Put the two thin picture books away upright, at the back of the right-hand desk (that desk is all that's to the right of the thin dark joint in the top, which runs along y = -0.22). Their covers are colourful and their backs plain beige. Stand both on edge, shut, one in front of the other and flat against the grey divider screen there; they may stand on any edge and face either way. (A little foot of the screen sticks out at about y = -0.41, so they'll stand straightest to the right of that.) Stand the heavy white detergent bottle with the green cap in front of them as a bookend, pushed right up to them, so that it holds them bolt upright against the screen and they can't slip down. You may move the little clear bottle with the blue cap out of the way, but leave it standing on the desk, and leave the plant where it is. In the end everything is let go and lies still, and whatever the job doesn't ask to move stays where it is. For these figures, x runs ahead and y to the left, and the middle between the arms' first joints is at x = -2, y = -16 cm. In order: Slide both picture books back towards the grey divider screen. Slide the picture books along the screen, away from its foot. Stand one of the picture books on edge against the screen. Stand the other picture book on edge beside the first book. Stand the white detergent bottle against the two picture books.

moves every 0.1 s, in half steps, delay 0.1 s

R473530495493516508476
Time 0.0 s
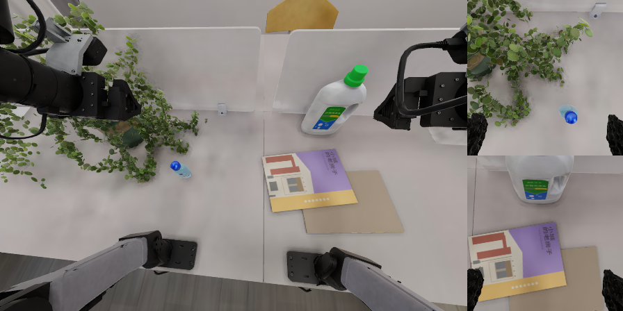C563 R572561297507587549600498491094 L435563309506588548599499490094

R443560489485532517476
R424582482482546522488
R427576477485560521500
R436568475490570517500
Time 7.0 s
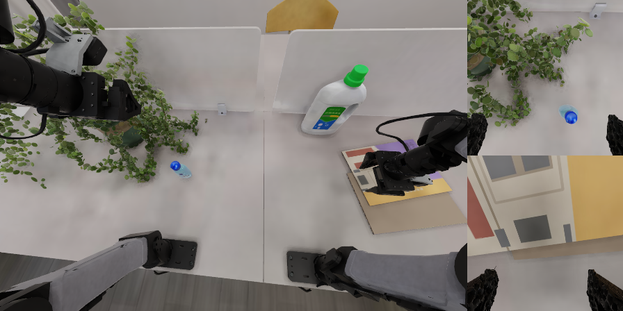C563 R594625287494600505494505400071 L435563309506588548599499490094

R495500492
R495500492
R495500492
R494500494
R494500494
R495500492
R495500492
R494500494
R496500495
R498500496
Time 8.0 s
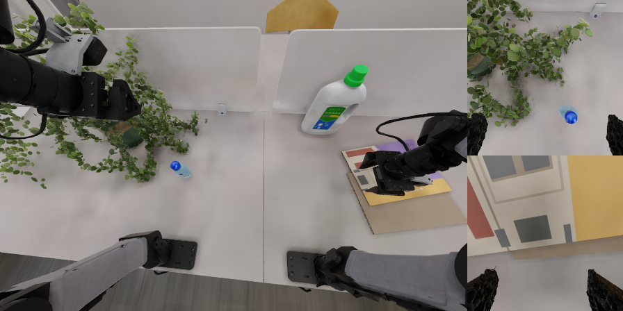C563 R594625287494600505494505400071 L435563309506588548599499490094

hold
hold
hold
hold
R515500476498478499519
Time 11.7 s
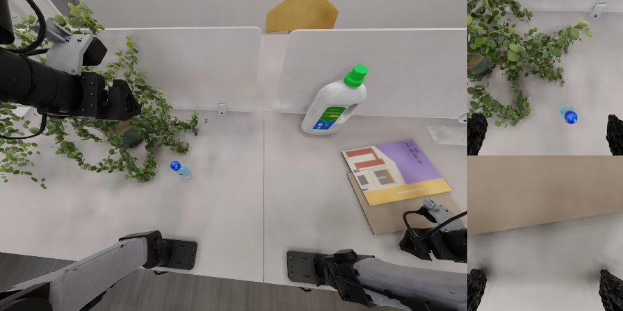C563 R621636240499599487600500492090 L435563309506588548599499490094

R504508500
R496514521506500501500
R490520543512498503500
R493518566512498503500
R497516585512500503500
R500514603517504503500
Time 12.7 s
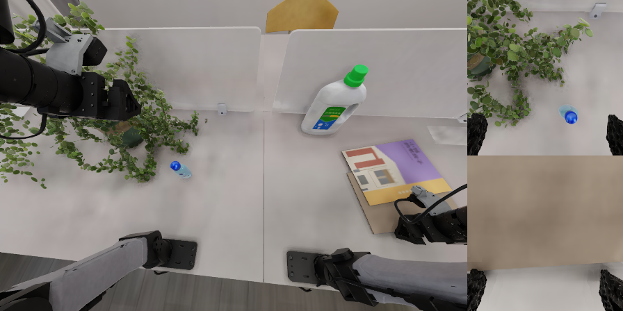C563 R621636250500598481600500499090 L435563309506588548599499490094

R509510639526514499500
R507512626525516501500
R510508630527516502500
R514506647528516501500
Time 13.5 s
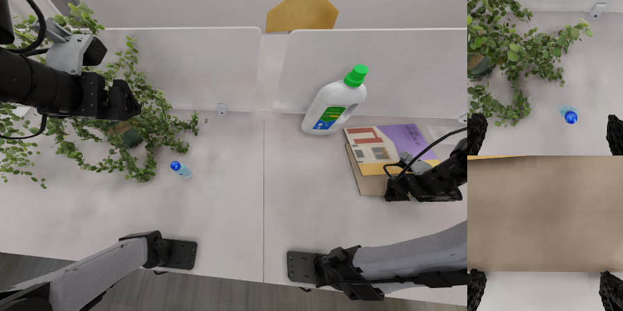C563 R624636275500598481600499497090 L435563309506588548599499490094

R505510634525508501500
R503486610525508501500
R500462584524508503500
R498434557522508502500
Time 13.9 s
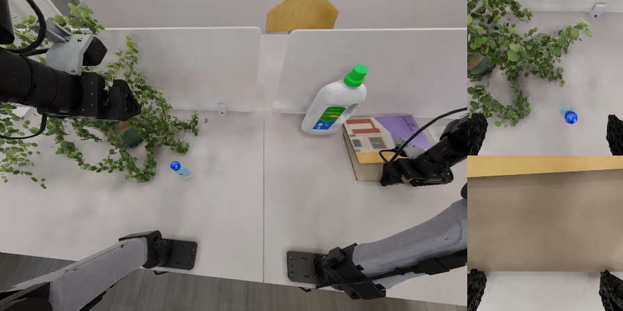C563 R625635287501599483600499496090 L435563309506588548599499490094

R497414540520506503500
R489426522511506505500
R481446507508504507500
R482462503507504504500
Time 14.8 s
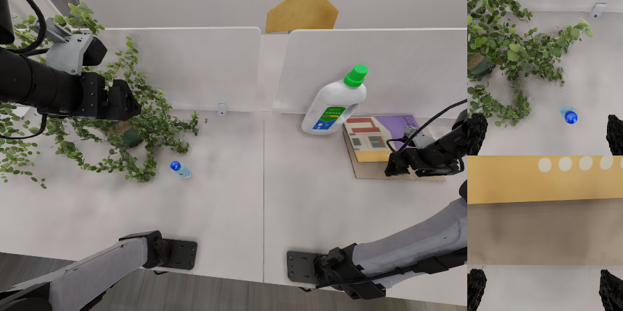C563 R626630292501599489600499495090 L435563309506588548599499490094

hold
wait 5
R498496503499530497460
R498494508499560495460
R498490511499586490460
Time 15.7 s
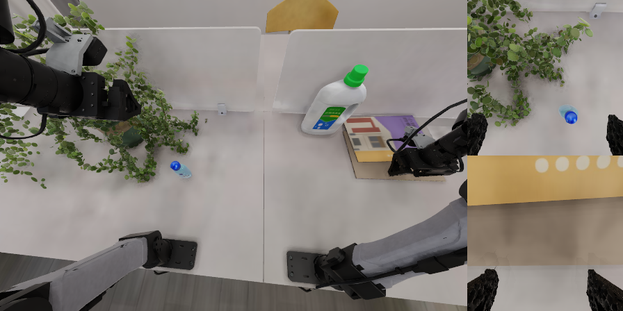C563 R626630292501599489599498489061 L435563309506588548599499490094

R498488515497600489460
R499484518497606486465
R499482518497608486484
R497484512494610487500
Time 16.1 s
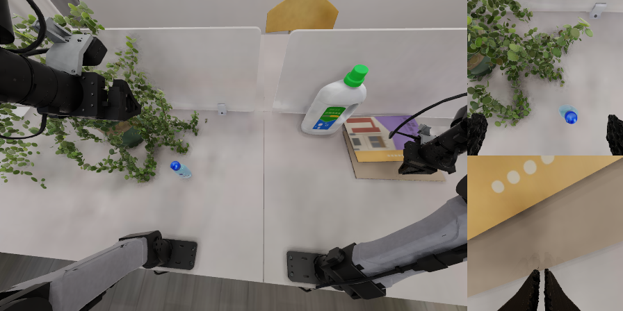C563 R626629294501599489585493447004 L435563309506588548599499490094

R498484511494612487500
R499484509494612487500
R498484508492614486500
R497482510492614486500
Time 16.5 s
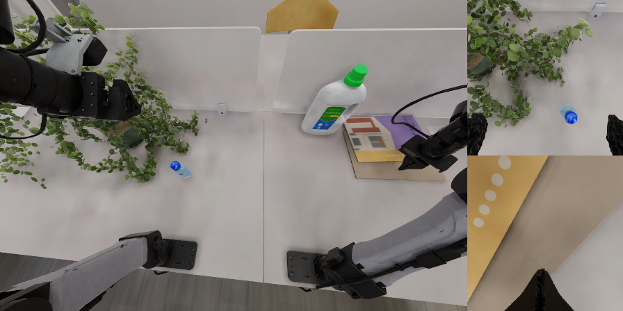C563 R626628297500599487546489412002 L435563309506588548599499490094

R498482511492614486500
R497506505492582490500
R497530501492552493500
R496538495493526496500
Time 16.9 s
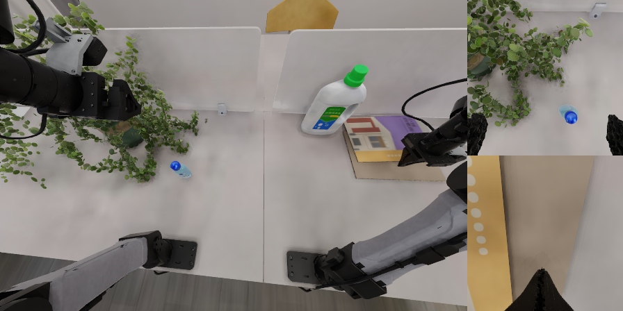C563 R626627298499599486501486401002 L435563309506588548599499490094

R498542496495514497500
R502536501496508495500
R506532506499506495500
R506528506498504496500
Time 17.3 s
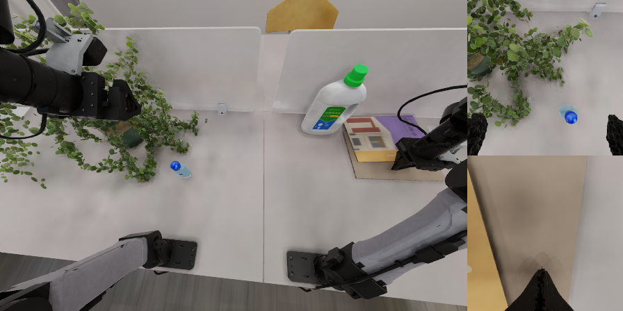C563 R625633297497599485493484401002 L435563309506588548599499490094

R505524503
R503518502
R503512502
R502510501
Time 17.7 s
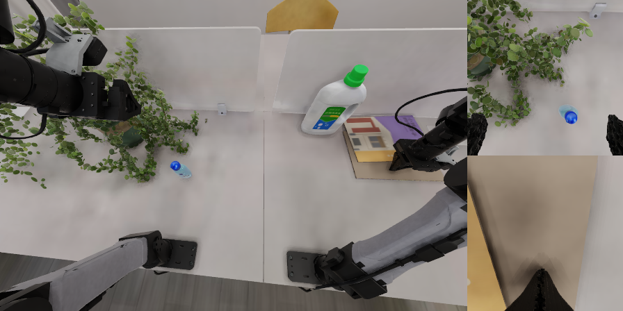C563 R626635298497599485492484402001 L435563309506588548599499490094

R502510501
R502510501
R502510501
R502510501
R502510501
R502510501
R502510501
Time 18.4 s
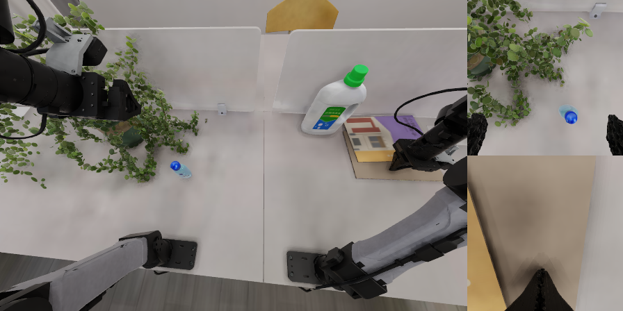C563 R626635298498599484491484402001 L435563309506588548599499490094

R502510501
R502510501
R502510501
R495518527507498500500
R488526554513498501500
R490526566513498501505
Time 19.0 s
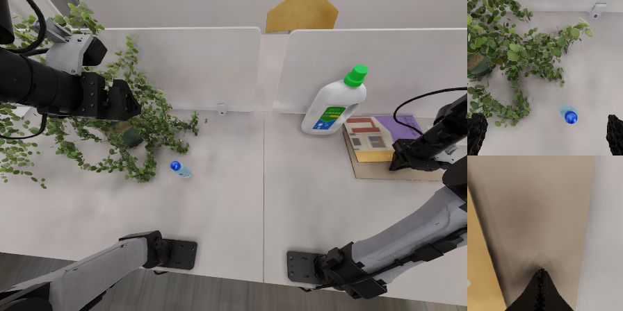C563 R626635298500598482491482402001 L435563309506588548599499490094

R494524579515498502505
R495522593518498504505
R496522603520500505505
R496518596525500506505
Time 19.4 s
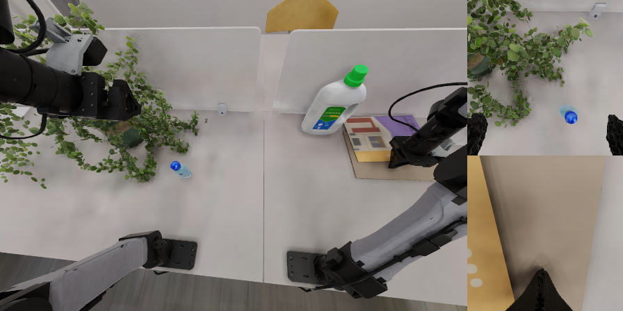C563 R626635301501598478492478403001 L435563309506588548599499490094

R496518587528500503505
R498514581531500503505
R499510586534500502505
R500508592537498501505
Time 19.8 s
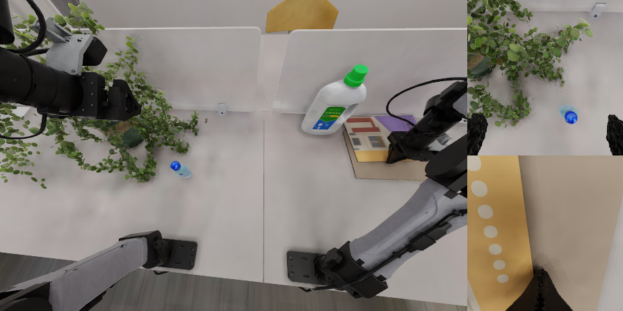C563 R626635304501598478492478403001 L435563309506588548599499490094

R502506597539498501505
R504504598540498499505
R506502597540496499505
R507502596540496499500
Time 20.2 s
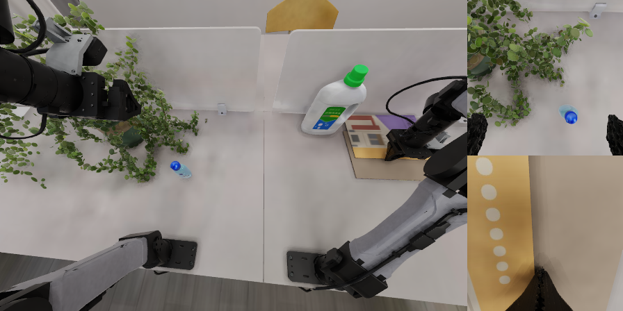C563 R626635307501598481492482402001 L435563309506588548599499490094

R508502591539496498500
R508502587536496498500
R508502587536496498500
R508502587536496498500
R500500500500500500500
hold
R499500502
R499500506
R499500506
R499500506
R499500506
R499500506
R499500506
R499500506
R499500506
R499500506
R502516539515498502500
R506530571527498505500
R509520590547494503500
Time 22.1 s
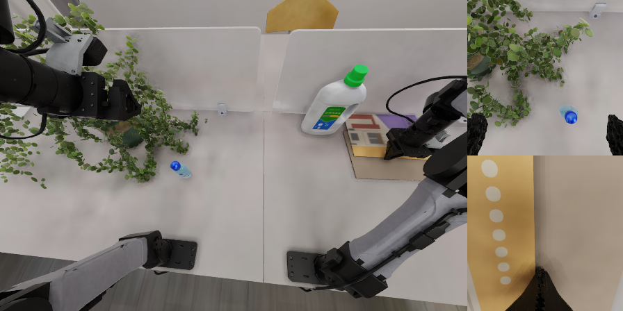C563 R625635308501598483492483402001 L435563309506588548599499490094

R513510609568492497500
R514502607580490495500
R515490605585490495500
R522456614587486492500
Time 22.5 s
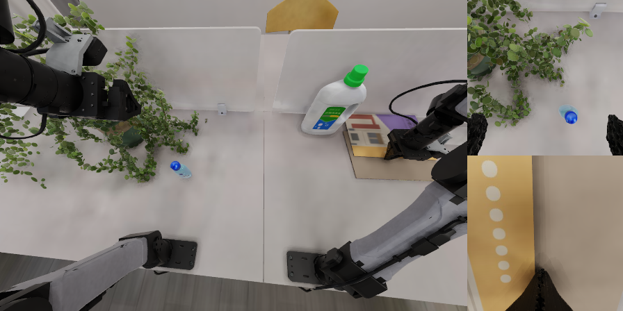C563 R625635308502600493491493401001 L435563309506588548599499490094

R529420625588484486500
R530398628582484484500
R529378630576484483500
R528356632582482480500
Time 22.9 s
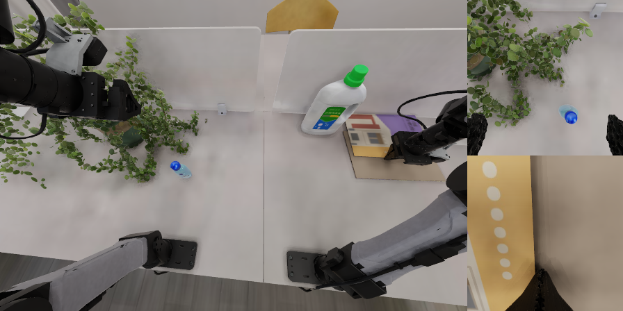C563 R625635308500600506490506401001 L435563309506588548599499490094

R526334635591482478500
R523312636603480476500
R520294636612476474500
R518314635603476474500
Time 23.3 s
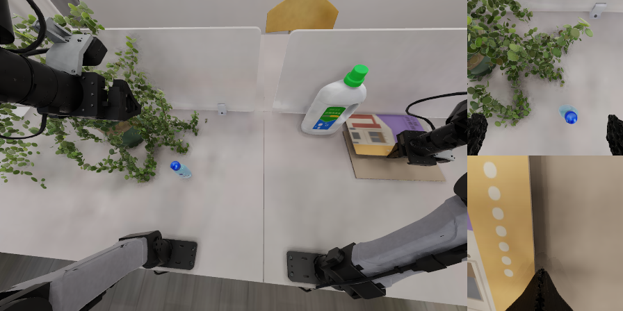C563 R625629308500598519488519403001 L435563309506588548599499490094

R519338634590476475500
R520362629578476475500
R519376626571476475500
R519376626571476475500
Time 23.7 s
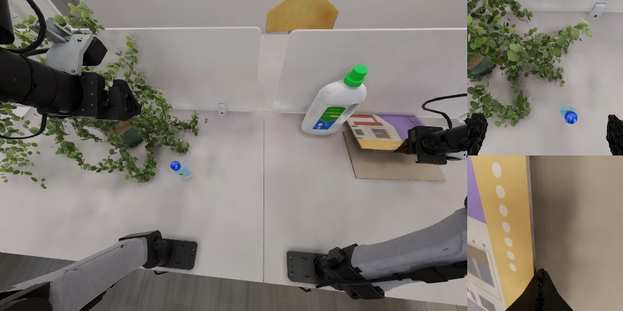C563 R625624309501596528488528405001 L435563309506588548599499490094

R519374626571478475500
R519376626571478475500
R519374626571478475500
R516344624582476473500
R512312622596476469500
R510302623601476472500
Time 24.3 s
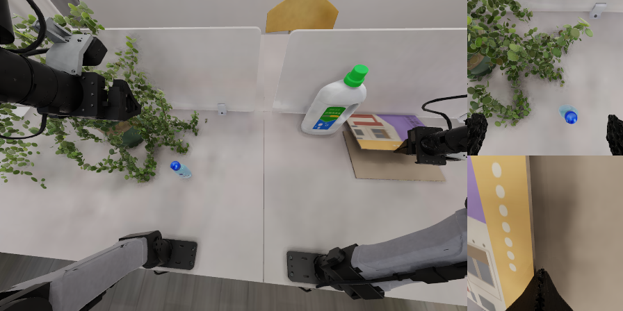C563 R625624309501595530488530405001 L435563309506588548599499490094

R503300621600476474500
R501316618592478479500
R496344596579484485500
R490372571564490492500
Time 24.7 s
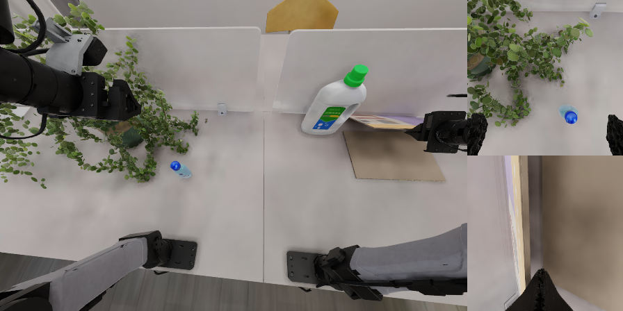C563 R627609320505581558494558419001 L435563309506588548599499490094

R487380560558494493500
R491392560554496493500
R492402559548496494500
R501406568550496491500
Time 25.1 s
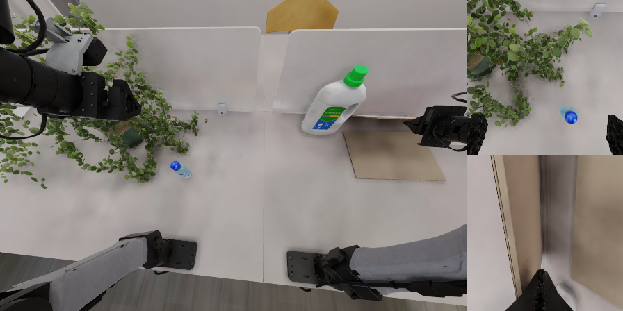C563 R626607327503571570490570429001 L435563309506588548599499490094

R509410578551498489500
R517414588554496484500
R522418595556496480500
R519438591553494483500
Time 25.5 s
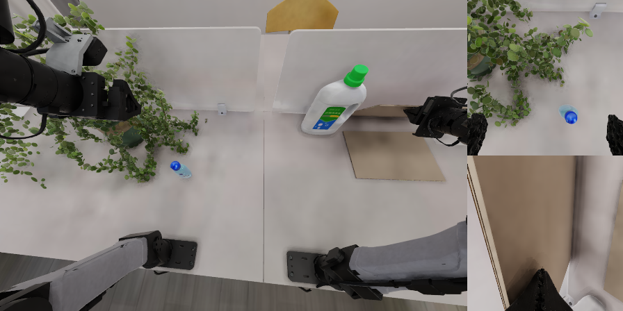C563 R627603336506559580489580441001 L435563309506588548599499490094

R514450585549494485500
R509440573545494488500
R505428564543494487500
R504418554537492485500
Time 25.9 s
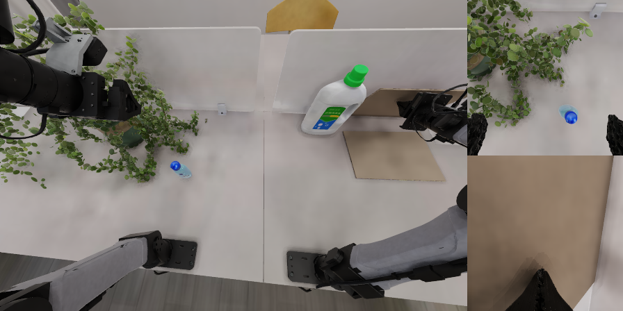C563 R629606347508547588489588454001 L435563309506588548599499490094

R504418547530492485500
R503422542523492486500
R506422541521492485500
R507416542521492485500
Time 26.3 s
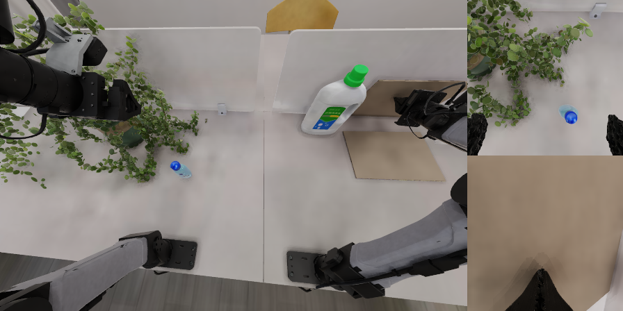C563 R629607351508544590489590457001 L435563309506588548599499490094

R508418540521494485500
R509422531518494485500
R509426524518494485500
R510428518517496487500
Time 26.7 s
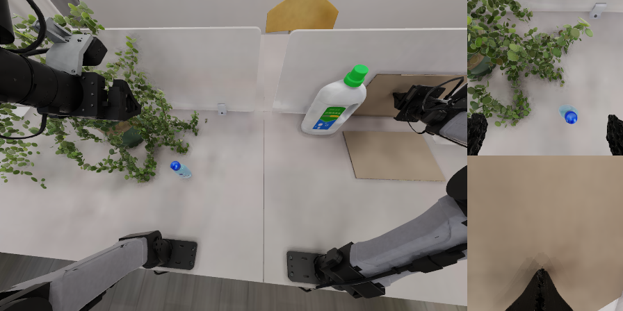C563 R628605354507542590490590459001 L435563309506588548599499490094

R508428517517496487500
R508428517516496486500
R510428515517496484500
R508436514516496486500
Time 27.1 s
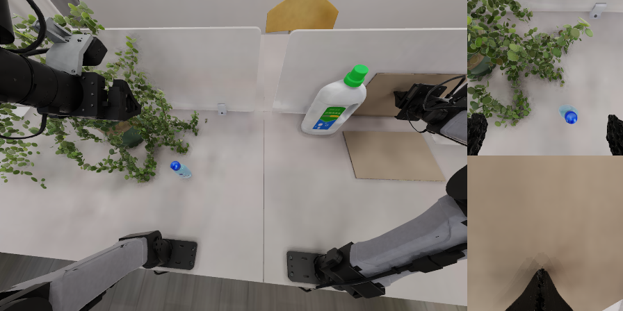C563 R629604355507541591490591459001 L435563309506588548599499490094

R506442513514496488500
R506442513514496488500
R506444513514496488500
R504444512514496488500
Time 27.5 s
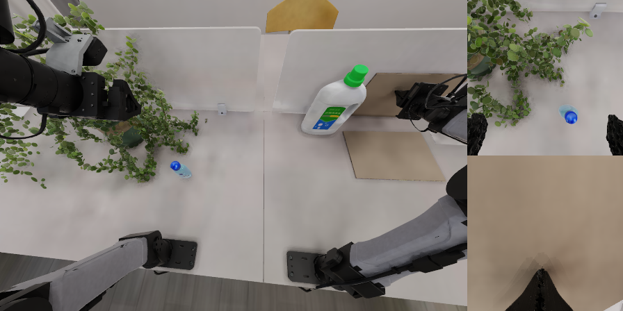C563 R629604355507542591490591459001 L435563309506588548599499490094

R504444512516496486500
R505456508516496486500
R503466502516496486500
R503472490514496488500
R500482477514496488500
R495486436512496488500
R488490397508496491500
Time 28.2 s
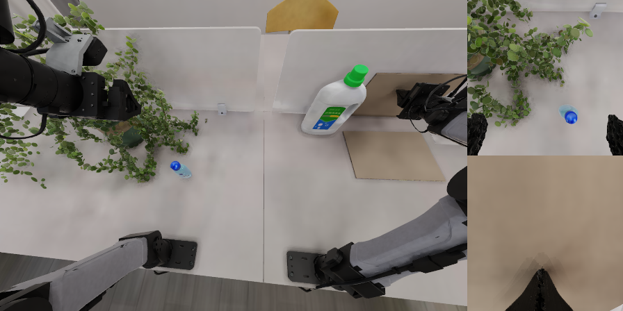C563 R629604354507538592492592462001 L435563309506588548599499490094

R495496382487500494500
R503492394472500492500
R495510404453498497500
R483542396436498505500
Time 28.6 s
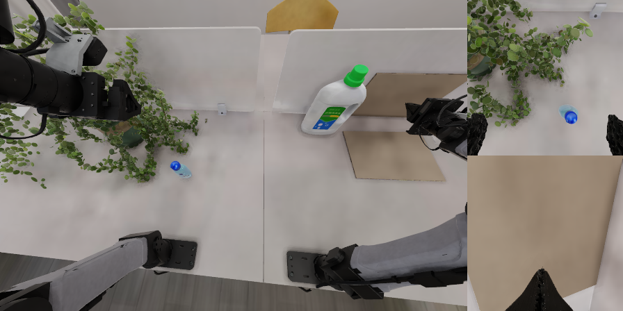C563 R631604340509542590495591458001 L435563309506588548599499490094

R480562378422500509500
R480572357414502511500
R477578329401504512500
R471580314391502513500
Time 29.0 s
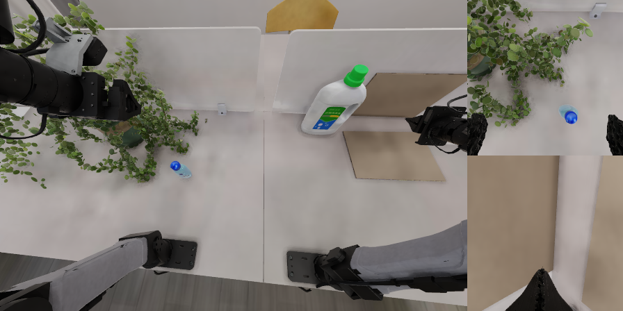C563 R631610328508568573494574433001 L435563309506588548599499490094

R464580298382500517500
R458584285375498520500
R453592273368498525500
R449600265363500529500
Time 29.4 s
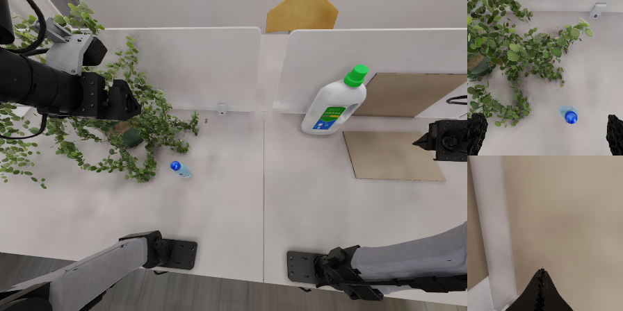C563 R632616308510593536493537407001 L435563309506588548599499490094

R450592313395498527500
R453578361428498522500
R462556404455498517500
R462552423466500514500
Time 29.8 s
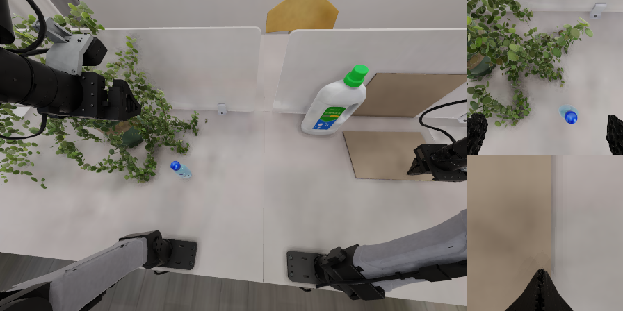C563 R631628291505600498491498400001 L435563309506588548599499490094

R465552434472500516500
R465552439475500515500
R466546444476500516500
R466544444477500514500
